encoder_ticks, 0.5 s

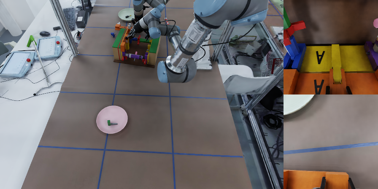R joints 39 -67 102 -103 110 -208, 457 -329 65, -4 -25 -97, -99 15 0, 41. L joints -22 -142 -84 -107 -64 117, 539 -61 159, 69 -13 -71, 18 98 0, 31. Camera 377 1112 1026, 3 -58 -82, -100 -4 0
2495,1291,3204,880,3294,-323,41,1801,429,1094,829,1317,3384,31

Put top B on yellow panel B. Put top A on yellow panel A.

2495,1291,3204,880,3294,-323,0,1802,432,1090,830,1318,3383,50
